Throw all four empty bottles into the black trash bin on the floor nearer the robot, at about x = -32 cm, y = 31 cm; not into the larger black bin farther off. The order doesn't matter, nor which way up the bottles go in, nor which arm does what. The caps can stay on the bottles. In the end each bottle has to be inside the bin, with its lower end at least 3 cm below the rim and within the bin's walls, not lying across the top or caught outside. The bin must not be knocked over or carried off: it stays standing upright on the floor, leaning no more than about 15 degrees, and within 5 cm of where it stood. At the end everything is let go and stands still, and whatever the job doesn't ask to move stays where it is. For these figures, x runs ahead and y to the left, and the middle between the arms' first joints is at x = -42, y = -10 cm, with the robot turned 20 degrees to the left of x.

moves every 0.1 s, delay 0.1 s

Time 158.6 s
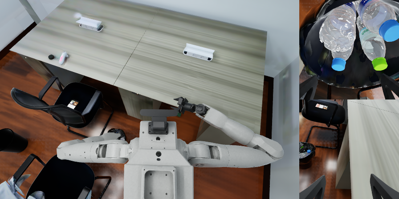C562 R538758387421542545538475589061e667736296 L411895360482595524419500441089e360767299

hold
hold
L500484501
L500469501499500499500
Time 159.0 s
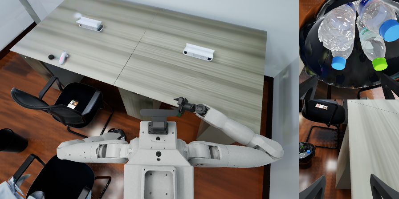C562 R538758387421542545538475589061e667736296 L412894360481595524419499441089e359765299

L502451504497501497500
L495442507496500497500
L496439511495500496500
L501440509493500495500
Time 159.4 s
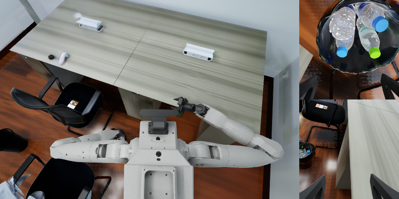C562 R538758387421542545538475589061e667736296 L413874360487598517419500441089e354753299

L504450508493500495500
L505458508494501495500
L502477505497501497500
L499491503
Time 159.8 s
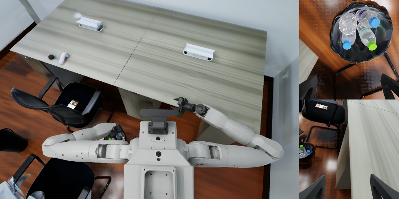C562 R538758387421542545538475589061e667736296 L416858362495600507419500441089e351743300

L499498501
hold
hold
hold
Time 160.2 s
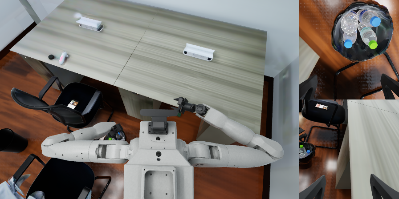C562 R538758387421542545538475589061e667736296 L416858362495600508419500441089e350742301

hold
hold
hold
hold
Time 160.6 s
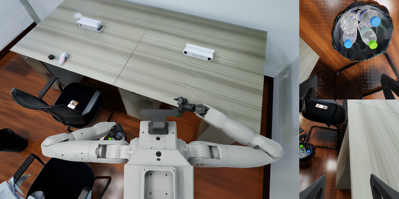C562 R538758387421542545538475589061e667736296 L416858362495600508419500441089e350742301

hold
hold
hold
hold
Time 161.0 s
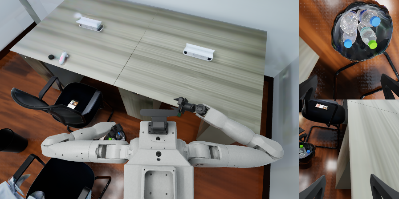C562 R538758387421542545538475589061e667736296 L416858362494600508419500441089e350742301

hold
hold
hold
hold
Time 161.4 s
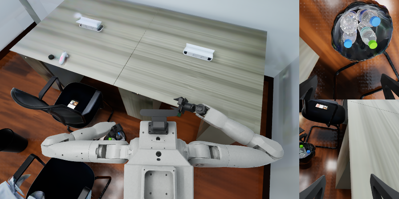C562 R538758387421542545538475589061e667736296 L416858362494600508419500441089e350742301

done
